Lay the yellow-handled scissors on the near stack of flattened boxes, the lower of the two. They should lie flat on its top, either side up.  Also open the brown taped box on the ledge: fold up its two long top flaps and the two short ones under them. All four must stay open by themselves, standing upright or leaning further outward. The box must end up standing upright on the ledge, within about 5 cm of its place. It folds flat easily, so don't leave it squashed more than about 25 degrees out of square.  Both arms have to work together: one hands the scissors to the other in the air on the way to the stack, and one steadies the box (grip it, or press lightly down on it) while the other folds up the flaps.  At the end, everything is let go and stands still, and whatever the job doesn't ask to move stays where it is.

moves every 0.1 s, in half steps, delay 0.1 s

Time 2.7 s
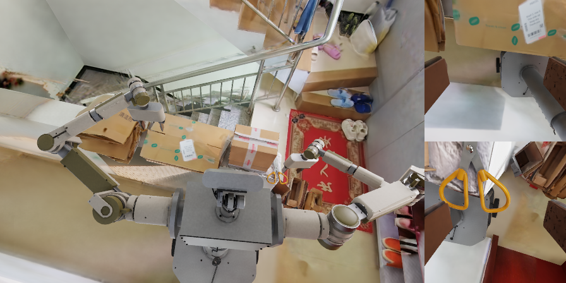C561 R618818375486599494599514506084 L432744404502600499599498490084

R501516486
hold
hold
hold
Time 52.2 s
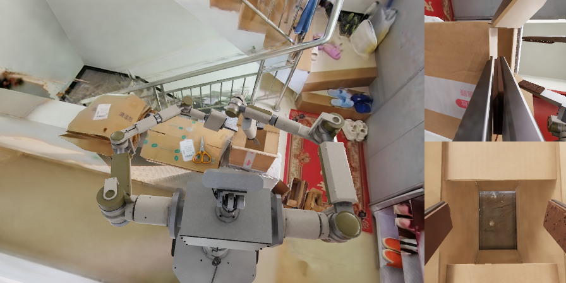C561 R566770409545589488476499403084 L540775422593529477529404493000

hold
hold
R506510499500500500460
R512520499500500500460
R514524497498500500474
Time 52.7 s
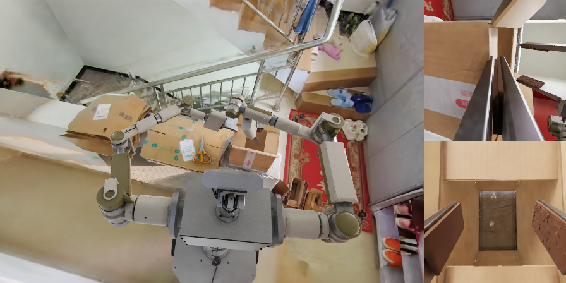C561 R567771408545589489477499403056 L540775422593529477529404493000

R514524497498500500488
R514526497
R510520497
R510518497
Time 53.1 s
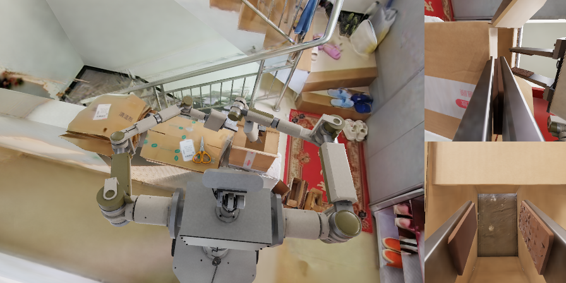C561 R570776408545588488476499403038 L540775422593529477529404493000

R512522497
R514526495
R512522495
R512520497
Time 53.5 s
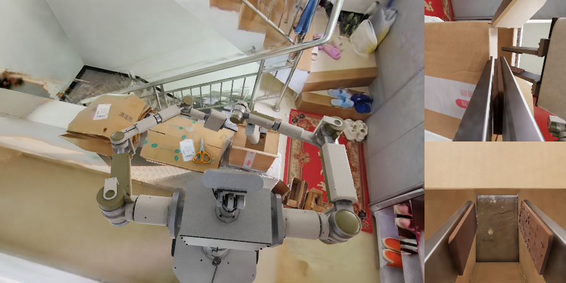C561 R572781407545588488477499403038 L540775422593529477529404493000

R512522497
R514524497
R510518497
R512506497
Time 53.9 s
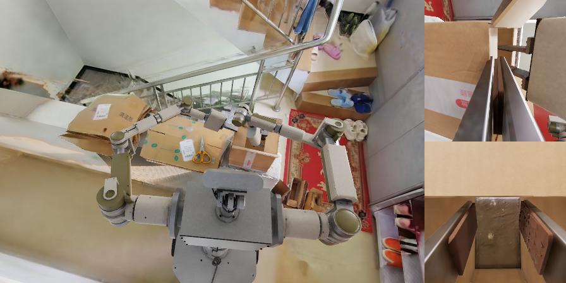C561 R575785406545588488477499403038 L540775422593529477529404493000

R514498497
R512482497
R508468497
R506464499
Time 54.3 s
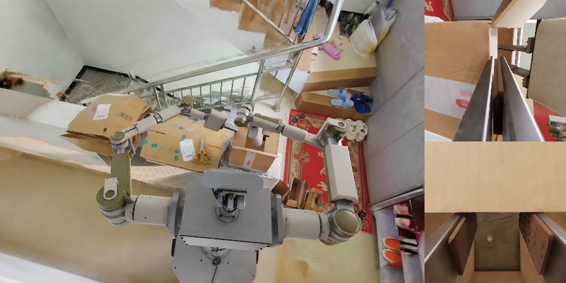C561 R577784406545589488477498403038 L540775422593529477529404493000

R508462499
R518460496
R528456495
R536458495
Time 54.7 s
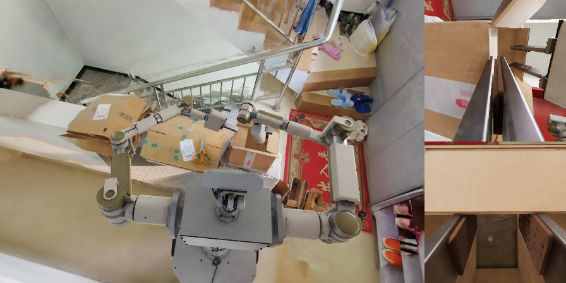C561 R580775405545589488476498403038 L540775422593529477529404493000

R540464494
R535476493
R528484495
R524486496
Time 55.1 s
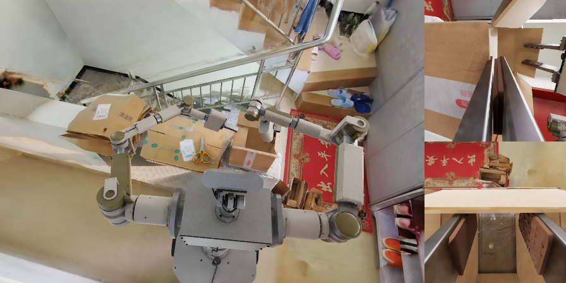C561 R587769403545589488476498403038 L540775422593529477529404493000

R518490496
R520498494
R526502494
R528504493
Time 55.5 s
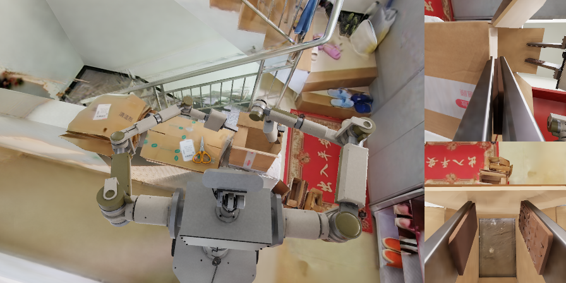C561 R591767402545589488476499403038 L540775422593529477529404493000

R522504496
R520508496
R524512494
R518510494
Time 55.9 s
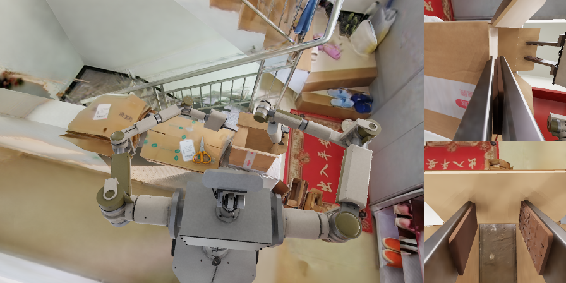C561 R596769401545589488476499403038 L540775422593529477529404493000

R486476503503502512500
R461446510506500526500
R461446514509500529500
R463458512509502529500
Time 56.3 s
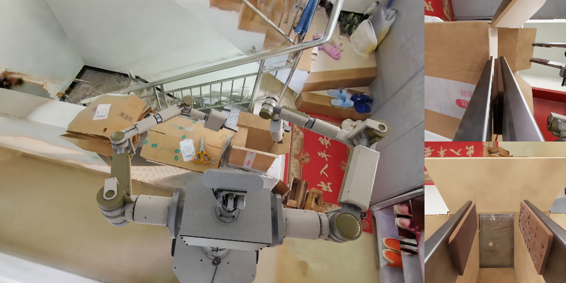C561 R592763402533594490476498403038 L540775422593529477529404493000

R465462511509500529500
R463464512509500531500
R463464512509502529500
R465462511509500529500
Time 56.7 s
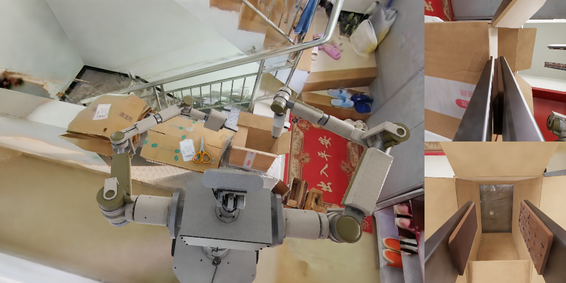C561 R583755404510599496476499403038 L540775422593529477529404493000

R482478506504500518500
R500494502
hold
hold
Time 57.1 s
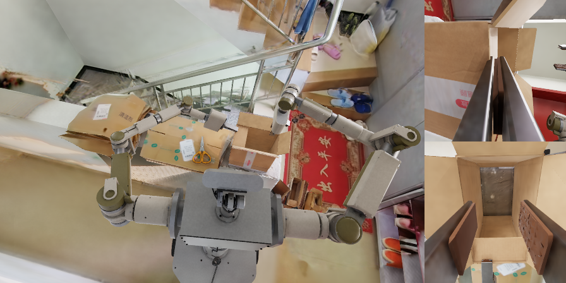C561 R580751406499600499476499403038 L540775422593529477529404493000

L500490500
L500478500
L460458502486494501500
L422440503470488503500
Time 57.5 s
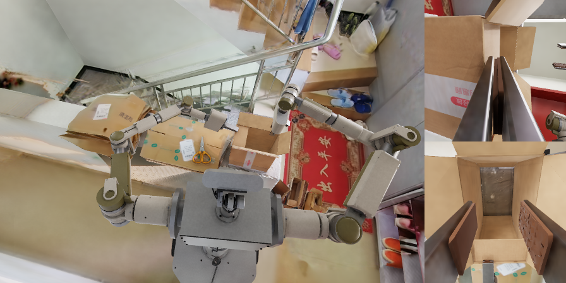C561 R580751406499600499476499403038 L539773421593529477529404496000

L446464507482492502500
L484494505
hold
hold
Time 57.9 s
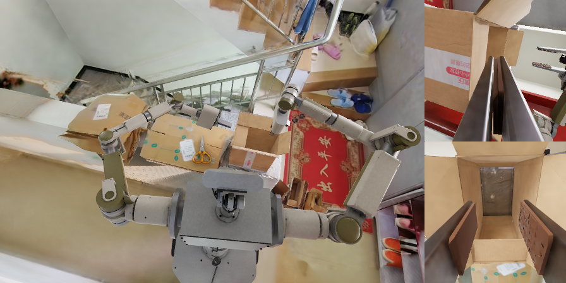C561 R580751406499600499476499403038 L530766422594528479530405507000

hold
L500500496498498500500
L497502488490496501500
L492504475478490502500
L489506465468486505500
L484504453460484506500
